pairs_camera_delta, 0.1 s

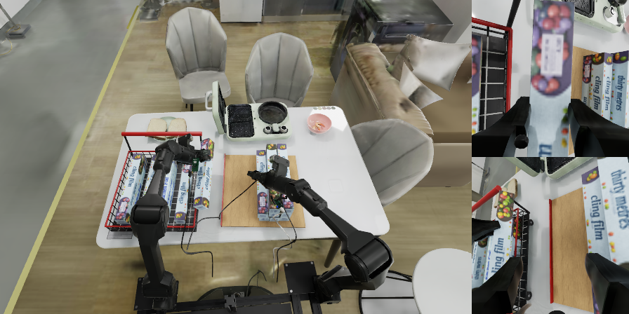R 91 77 950, -47 -11 87, 82 30 48, 68. L -139 16 1053, 48 18 86, 86 -27 -42, 36. Camera 1055, -1 -57 -82

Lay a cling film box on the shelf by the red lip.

R: position x=-63 y=-1 z=+3 rotation rx=-2.6 ry=-7.0 rz=+5.0 grip=+1 | L: position x=+83 y=-18 z=-11 rotation rx=-0.1 ry=+10.7 rz=-6.8 grip=-15
